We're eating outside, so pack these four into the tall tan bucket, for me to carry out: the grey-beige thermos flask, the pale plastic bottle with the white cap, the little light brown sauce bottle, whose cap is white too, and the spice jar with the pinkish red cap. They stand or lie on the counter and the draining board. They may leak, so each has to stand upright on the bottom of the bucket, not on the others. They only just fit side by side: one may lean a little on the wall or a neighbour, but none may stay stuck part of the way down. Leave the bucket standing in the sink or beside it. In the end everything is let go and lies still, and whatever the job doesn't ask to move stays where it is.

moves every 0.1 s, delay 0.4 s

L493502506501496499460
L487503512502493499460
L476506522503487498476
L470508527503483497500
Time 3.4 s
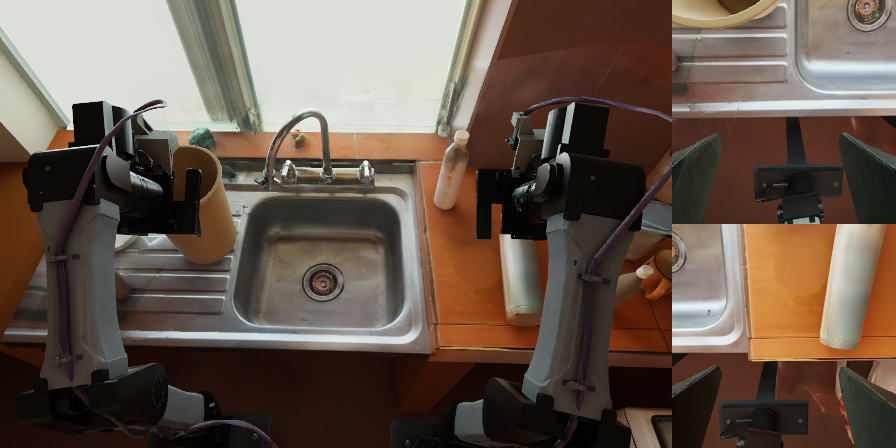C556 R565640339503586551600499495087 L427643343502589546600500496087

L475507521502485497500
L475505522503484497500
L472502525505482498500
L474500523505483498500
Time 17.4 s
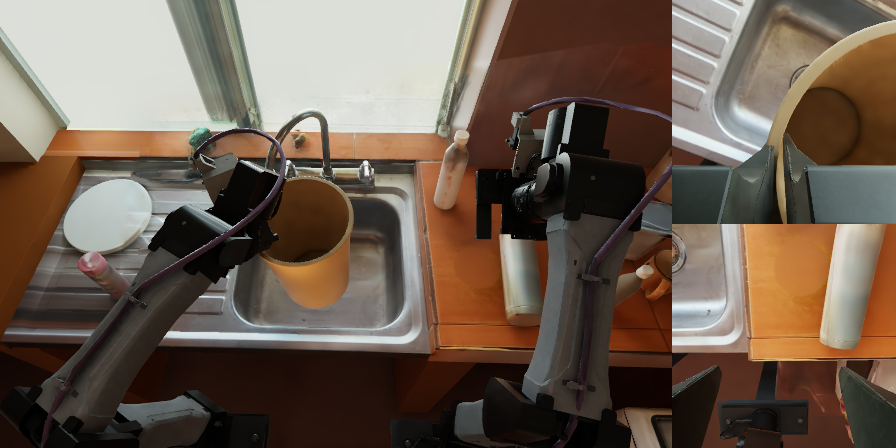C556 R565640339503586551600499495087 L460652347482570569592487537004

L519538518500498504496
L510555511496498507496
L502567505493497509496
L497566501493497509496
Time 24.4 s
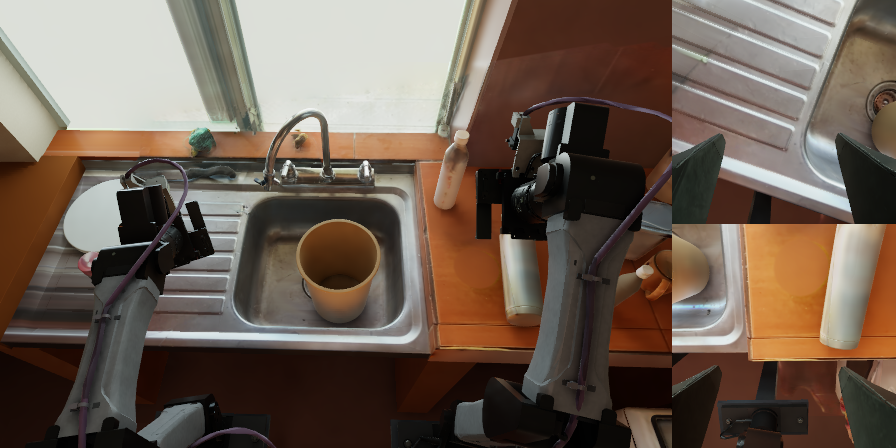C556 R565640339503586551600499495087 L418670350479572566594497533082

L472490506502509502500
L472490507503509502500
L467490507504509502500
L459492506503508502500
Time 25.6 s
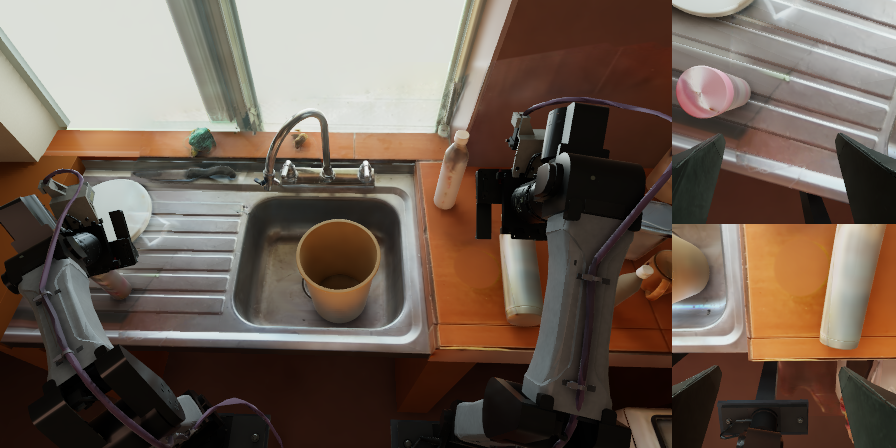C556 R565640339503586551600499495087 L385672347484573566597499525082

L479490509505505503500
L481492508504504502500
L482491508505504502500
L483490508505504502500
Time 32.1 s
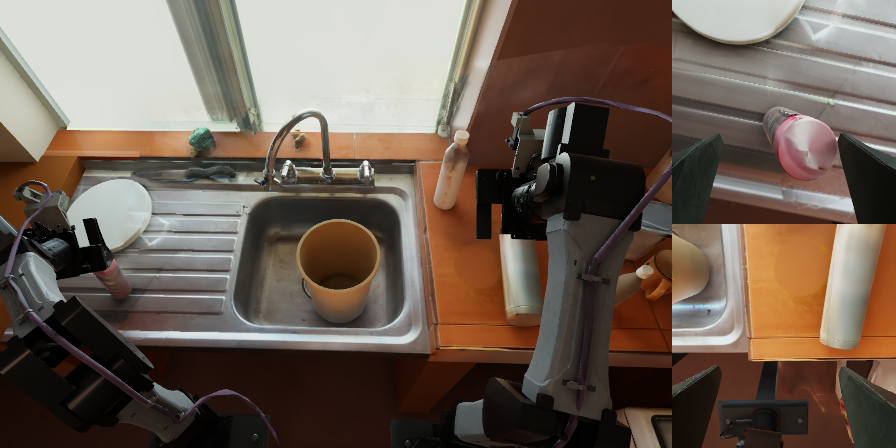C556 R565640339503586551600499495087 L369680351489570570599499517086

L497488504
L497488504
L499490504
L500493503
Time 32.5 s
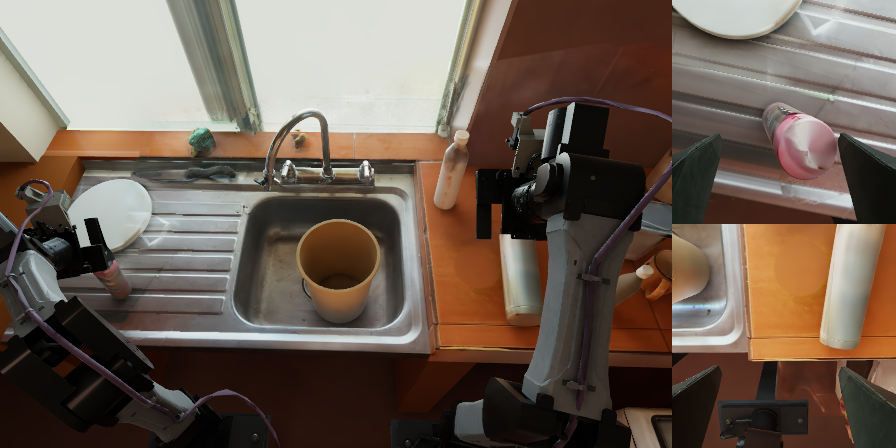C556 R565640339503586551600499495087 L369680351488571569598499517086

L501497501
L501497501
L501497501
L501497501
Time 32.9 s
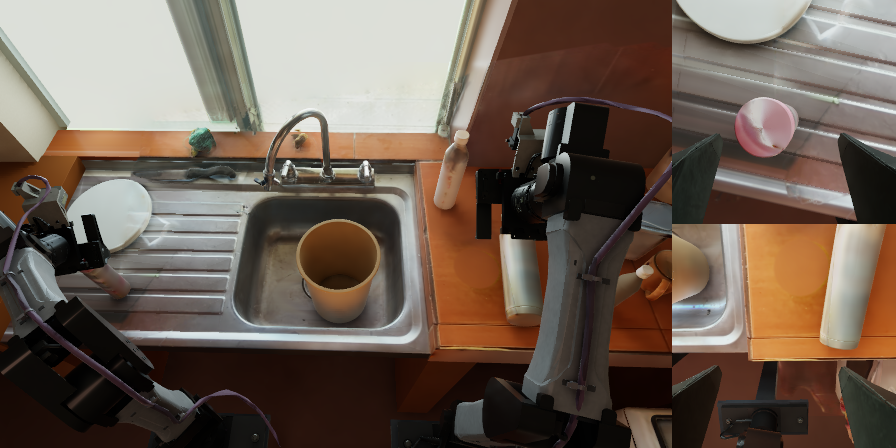C556 R565640339503586551600499495087 L368677351486571569598502518086

L501498501
L501499500
L501499500
L501499500
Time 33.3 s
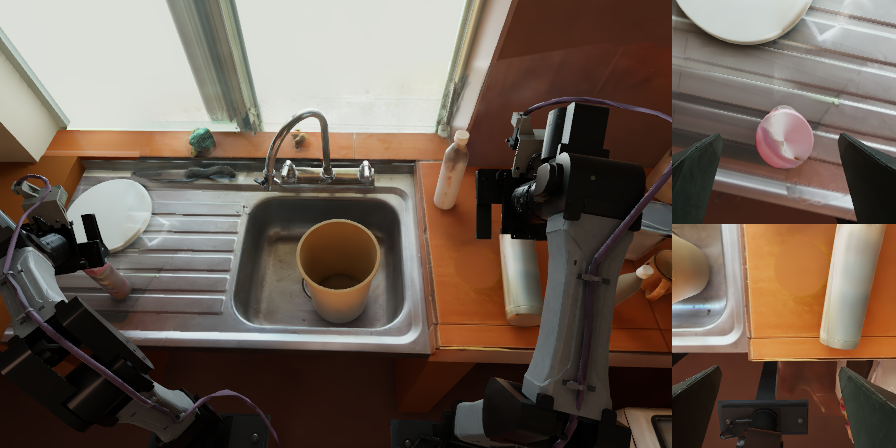C556 R565640339503586551600499495087 L368677351486571569598502518086

hold
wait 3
L501505499
L500511499
L500516498
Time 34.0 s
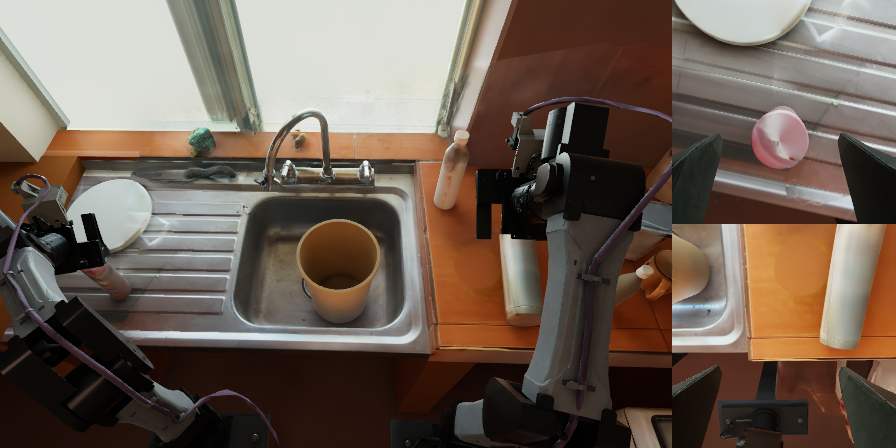C556 R565640339503586551600499495087 L368677352486571569598501518086

L503522496
L504523495
L504519496
L503518496
L503519496
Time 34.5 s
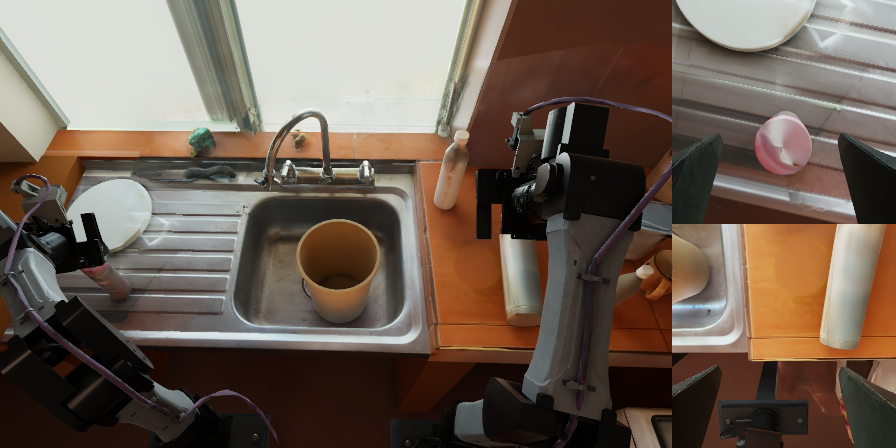C556 R565640339503586551600499495087 L367677352485569571598503518086

L503521495
L503521495
L503519495
L504517496498500498500
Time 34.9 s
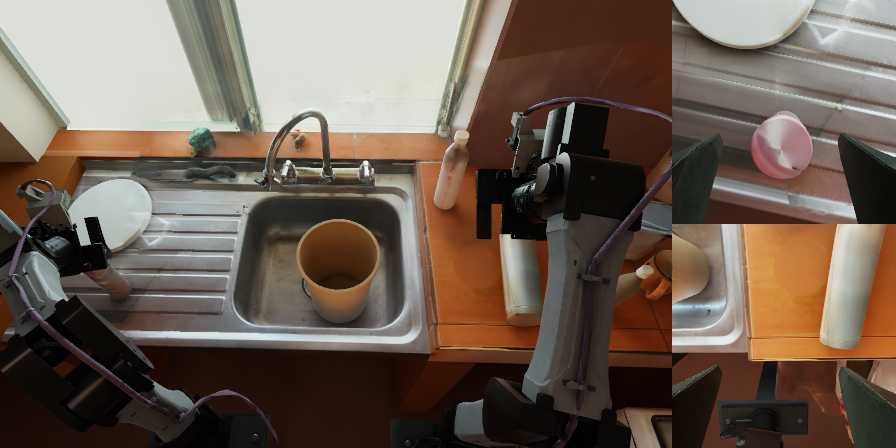C556 R565640339503586551600499495087 L367680352485569571598503518086

L504515496
L503514496
L503514496
L503514496
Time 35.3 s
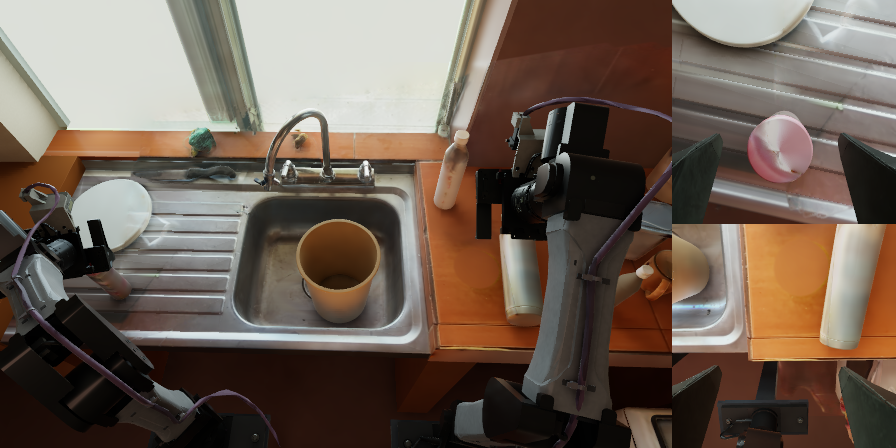C556 R565640339503586551600499495087 L367682352485569571598503518086

L503511497
L501507498
L500504499
L500503500
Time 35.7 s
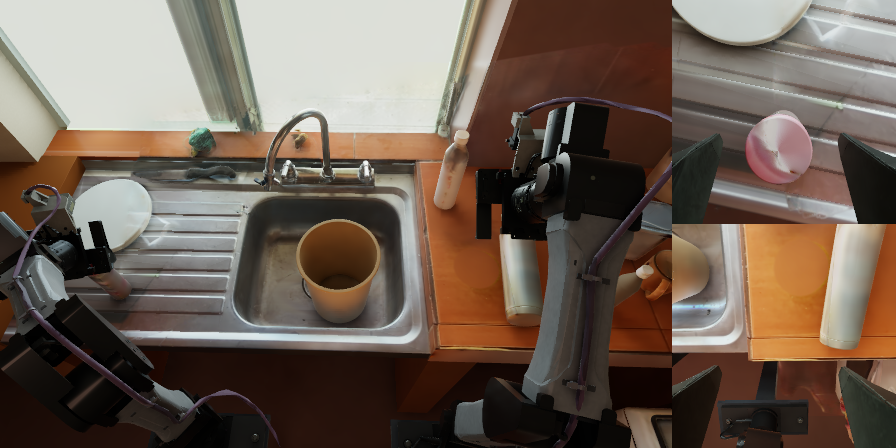C556 R565640339503586551600499495087 L368683352486569571598502518086

L500503500
L499503500
L499503499
L500502500
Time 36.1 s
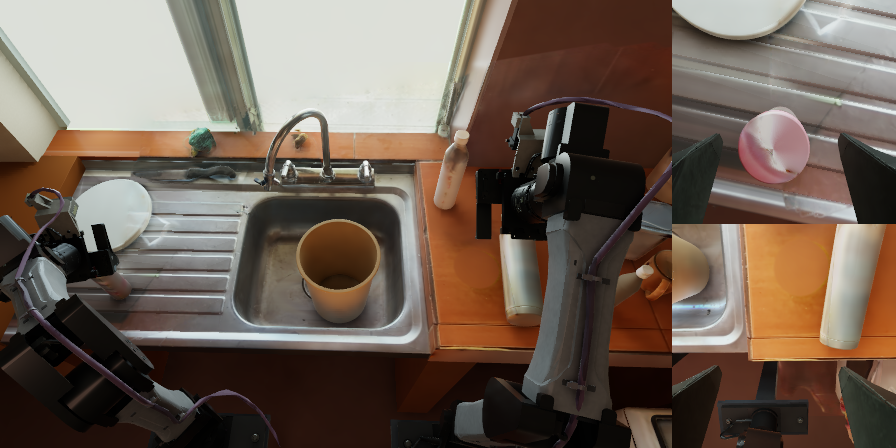C556 R565640339503586551600499495087 L368685351487570570598501517086

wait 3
L500501499500500500460
L500500500500500500460
L500500500500500500460
L500499500500500500460
L500499500500500500460
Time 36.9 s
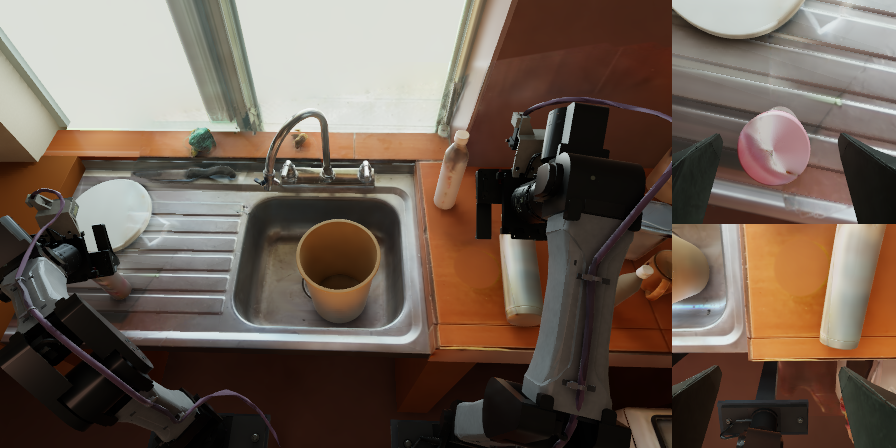C556 R565640339503586551600499495087 L368686351487570570598501517077

L500499500500500500460
L500499500500500500460
hold
hold
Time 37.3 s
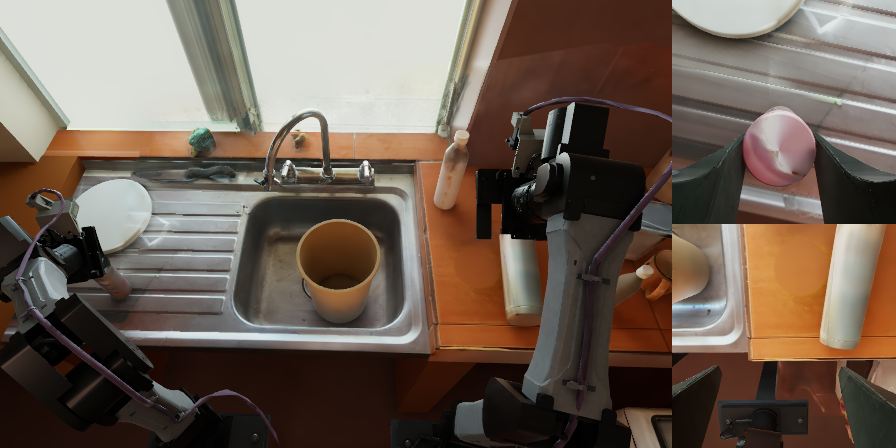C556 R565640339503586551600499495087 L369686351487570570598501517047

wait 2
L501483500
L502466500
L518452504501507501490
L530440511504512505490
L538442514507515507490
L540445514509516507490
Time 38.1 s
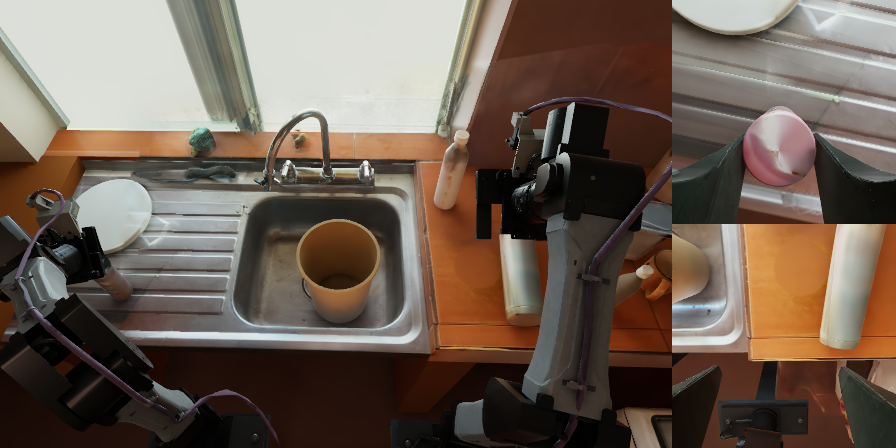C556 R565640339503586551600499495087 L370686350489572568598499517047

L537451512509516507490
L526461509507512506490
L528463509507512505490
L532462509507513505490
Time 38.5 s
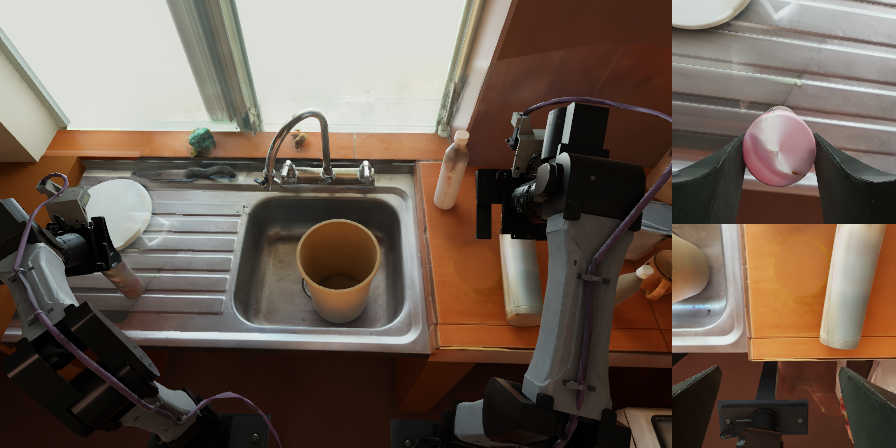C556 R565640339503586551600499495087 L381677350498575566600495508047

L539459510508515505490
L529461509509512505490
L530462508509512505490
L534464507507513504490
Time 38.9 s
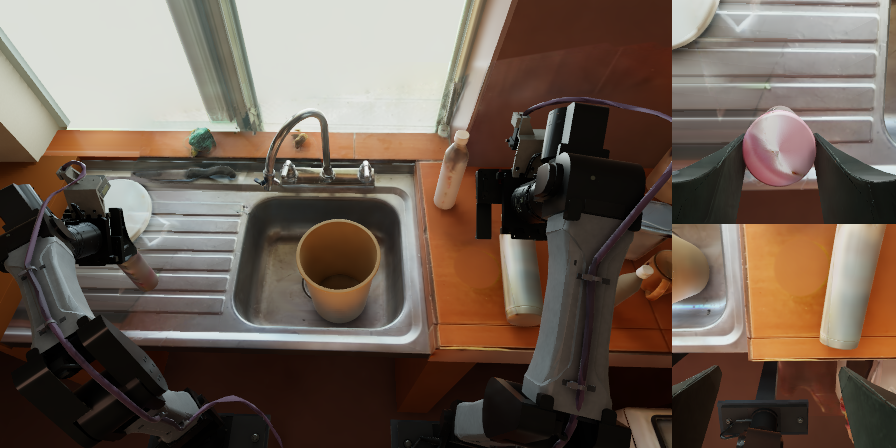C556 R565640339503586551600499495087 L391672352507575565600495495047

L542463508507515504490
L530464507508511504490
L530465506509511504490
L535466506508512503490
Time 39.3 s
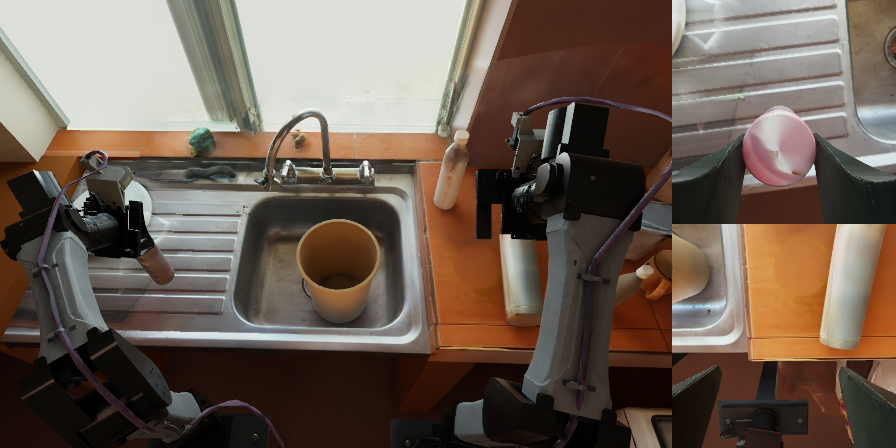C556 R565640339503586551600499495087 L402667353515575565598495483047

L543466506507515502490
L532468505508511502490
L531468505508511502490
L536469504508512502490
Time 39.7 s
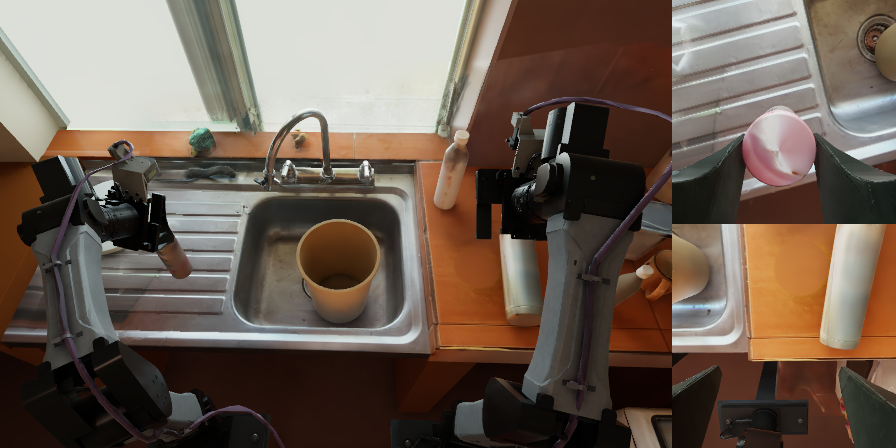C556 R565640339503586551600499495087 L414663355523575562595496470047

L543468505508514502490
L532472503507510501490
L531474503506510501490
L534475504506510500490
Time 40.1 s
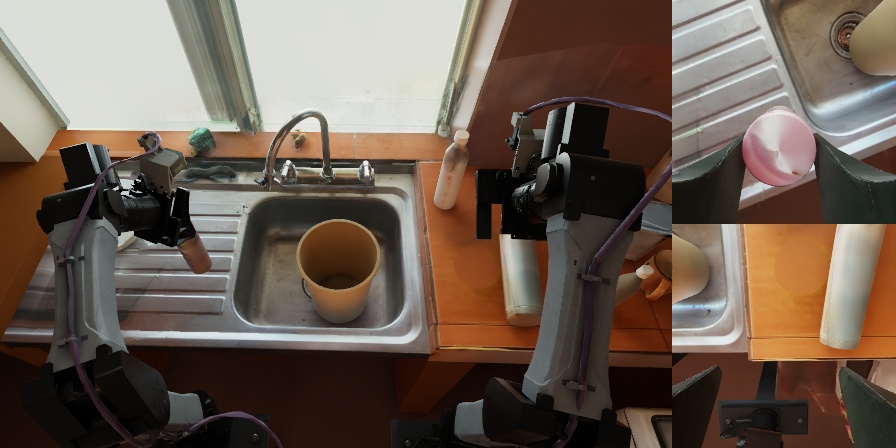C556 R565640339503586551600499495087 L425659356531574559590496457047

L542475505506513500490
L531480505504509500490
L531483505503509499490
L534484506503509499490
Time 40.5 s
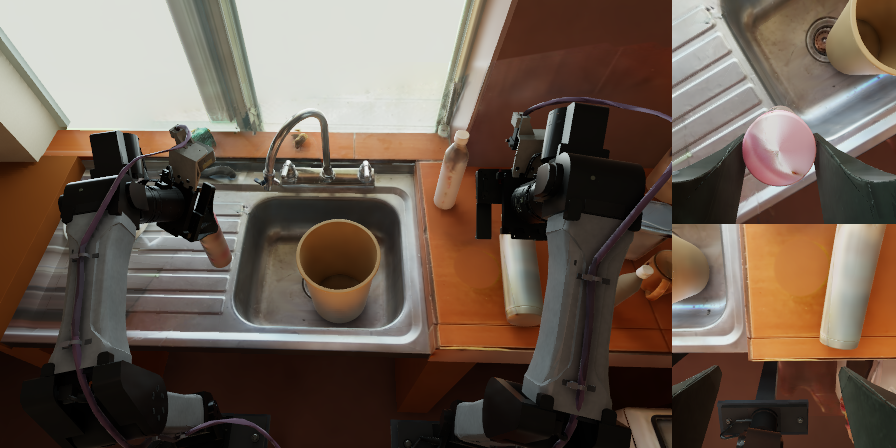C556 R565640339503586551600499495087 L438655357539573556583497445047

L541483506503512499490
L531483504503508499490
L530484505503508499490
L535484505503510499490
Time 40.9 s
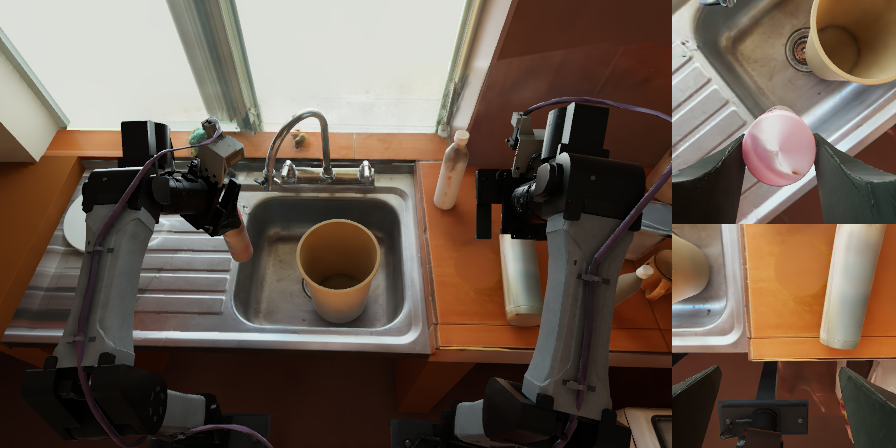C556 R565640339503586551600499495087 L450653358547573551575498434047

L542484506504512499490
L531486504503509499490
L531486504503509498490
L535486505504510498490
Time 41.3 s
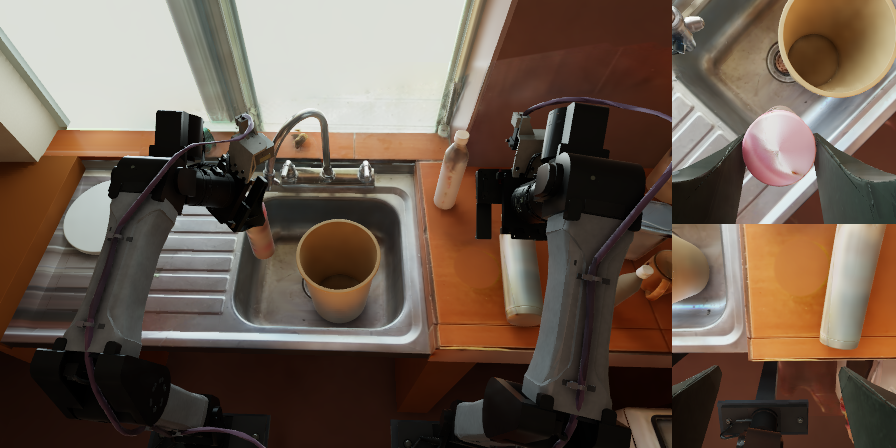C556 R565640339503586551600499495087 L462652359553573544566497425047

L543487505504513498490
L534487503503510498490
L533487504504510498490
L537487504504512497490
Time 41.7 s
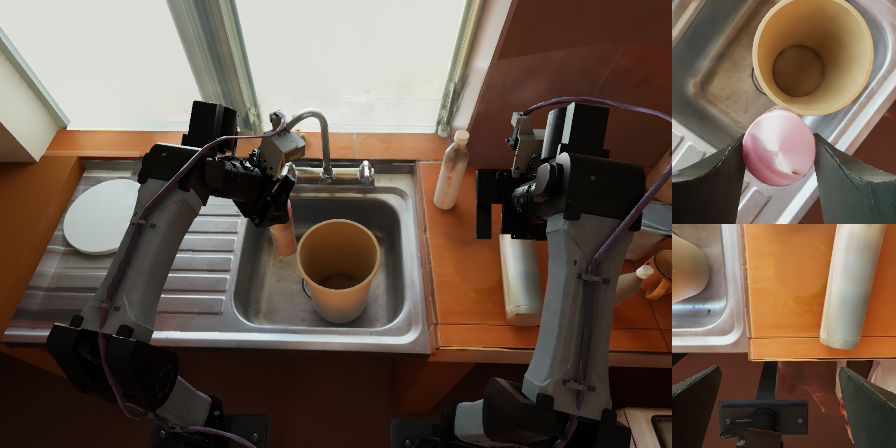C556 R565640339503586551600499495087 L473651360558573537556497417047

L544488504504514497490
L534489502503512497490
L534490502503512497490
L535488503504513497490
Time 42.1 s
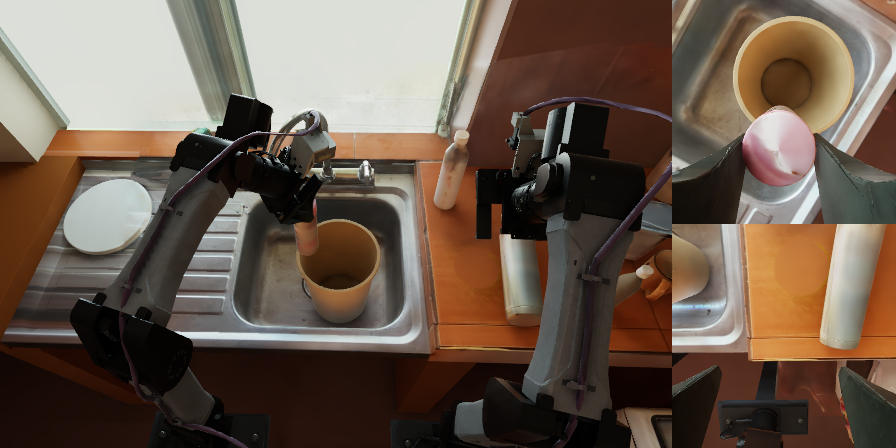C556 R565640339503586551600499495087 L485652361562573530546497411047

L537487504505513497490
L534489501504512497490
L522489501504509497490
L515492501504507496490
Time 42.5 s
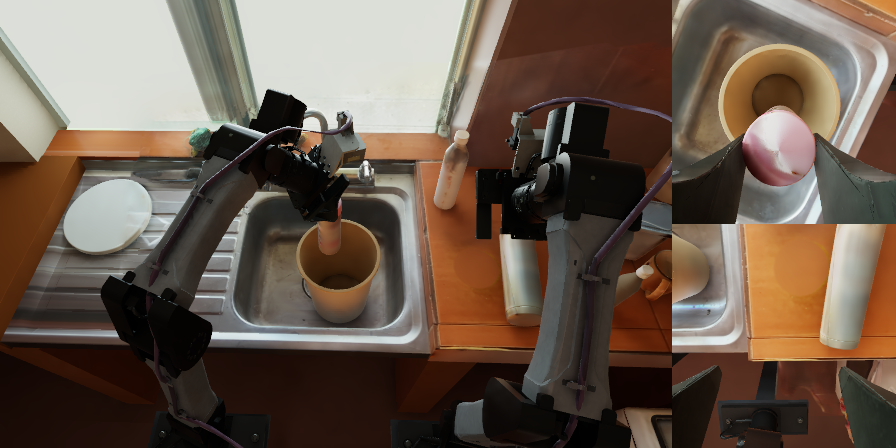C556 R565640339503586551600499495087 L496653362565573521535496407047

L511495500504505496490
L511497500504505496490
L511502498502505497490
L509503496501504498490
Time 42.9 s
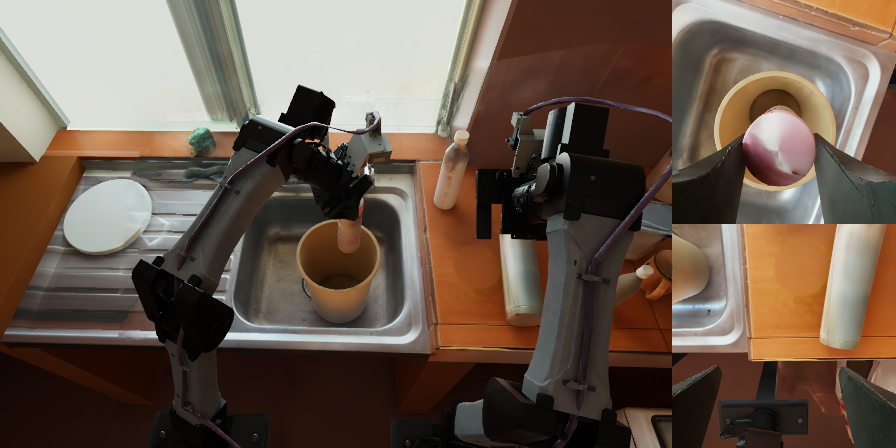C556 R565640339503586551600499495087 L505654362567573515526496404047

L509502497502504498490
L508503498502504498490
L508502498502504498490
L507499498502504498490
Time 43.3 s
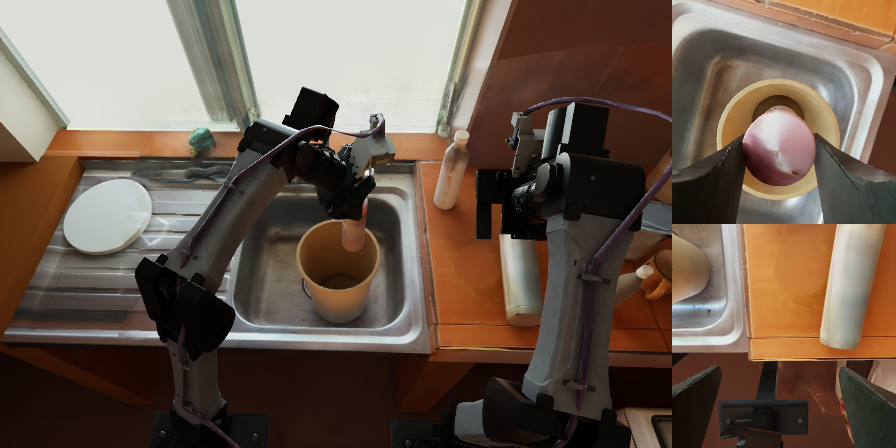C556 R565640339503586551600499495087 L508655363568572514524497403047

L506497497501503498490
L505496498501503498490
L505496498501503498490
L505496498501503498490
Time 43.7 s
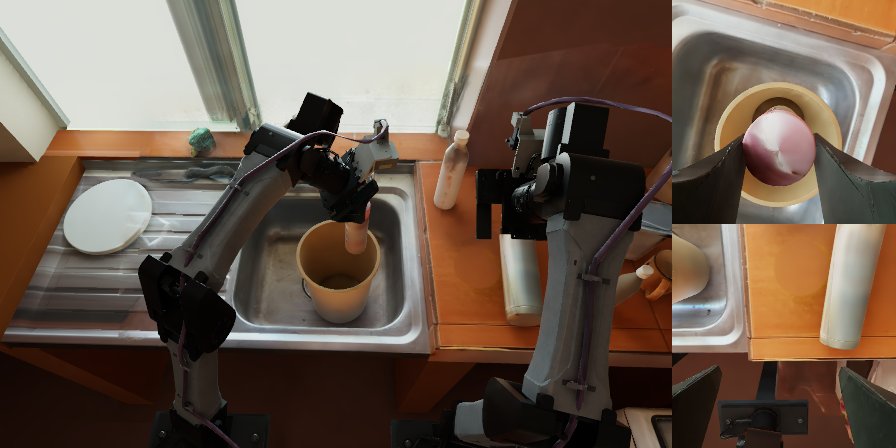C556 R565640339503586551600499495087 L509658363568572513522497402047

L505496498501502498490
L504496498501502498490
L503496499
L501497500
L501497501
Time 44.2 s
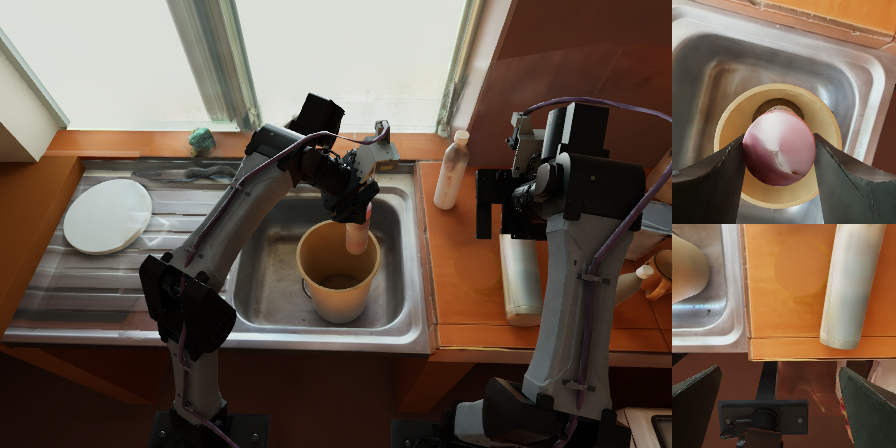C556 R565640339503586551600499495087 L509658363568572513521498402047

L500497501
L500498501
L500498501
L500498501
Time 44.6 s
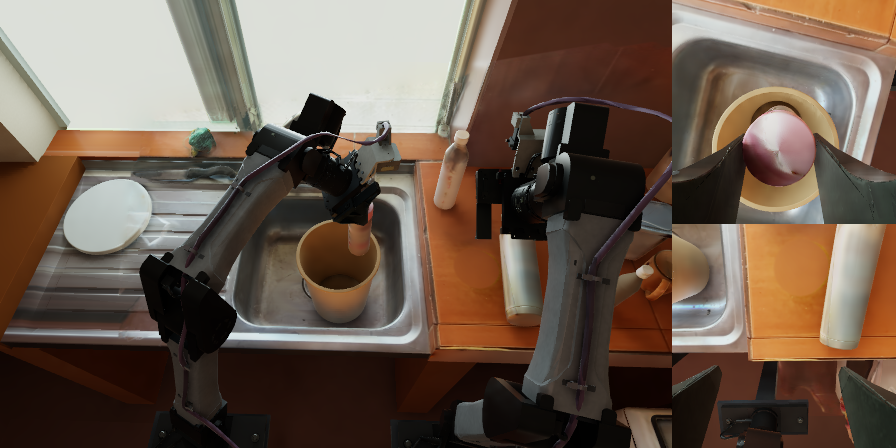C556 R565640339503586551600499495087 L510657362569571512519497402047

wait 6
L496513500
L492527500
L488542494
L486544490498500502490
L486529492
L487526493
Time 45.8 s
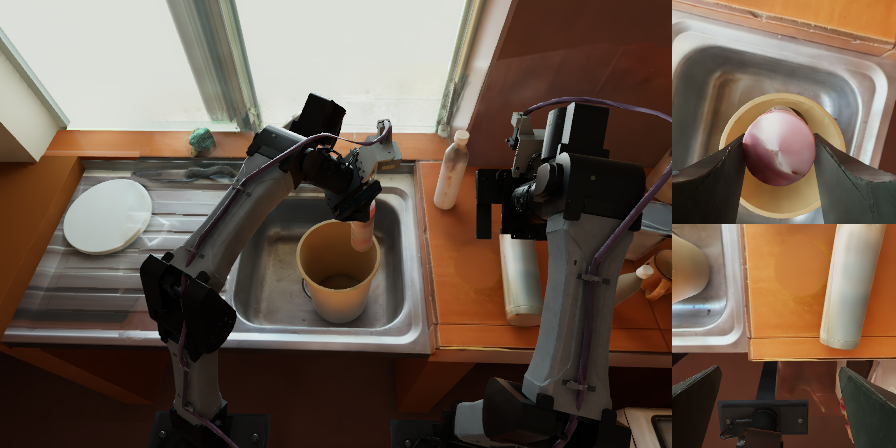C556 R565640339503586551600499495087 L511659364571569513519500402047

L490528495
L491524494
L491530492
L492533494
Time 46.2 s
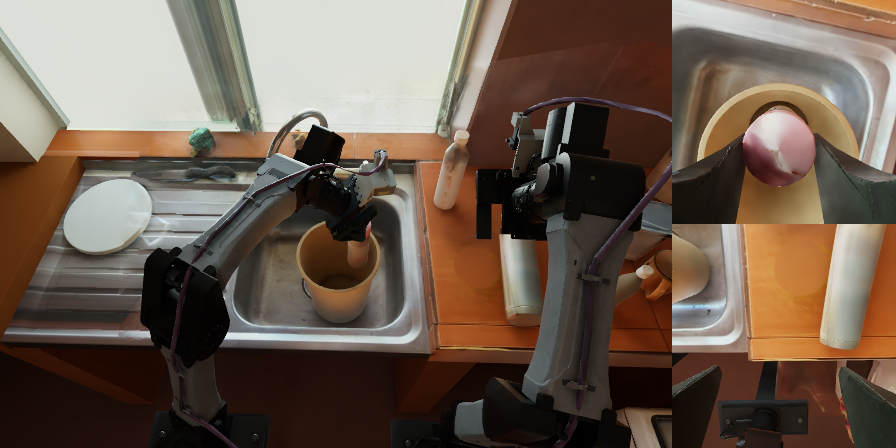C556 R565640339503586551600499495087 L510675363569571511518498402047

L491528494
L491532493497499501490
L493537496
L492536494497499502490
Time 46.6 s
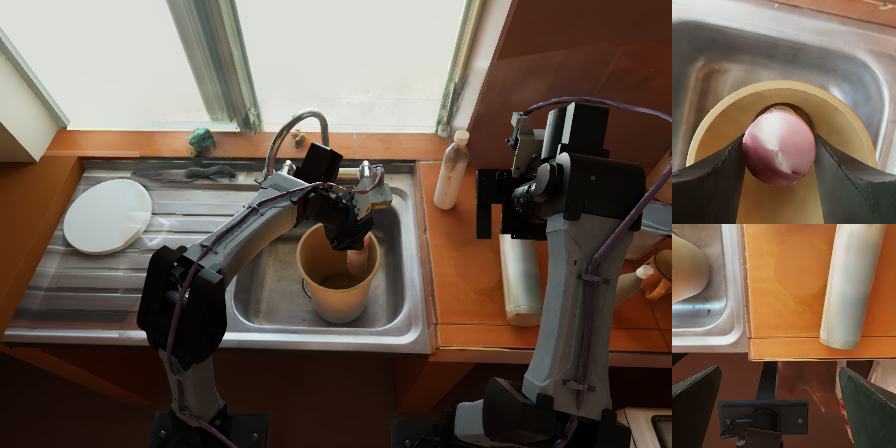C556 R565640339503586551600499495087 L510684363570570513518500402047

L491544492495499503490
L492550494495499503490
L491547493495499503490
L490549491494499503490
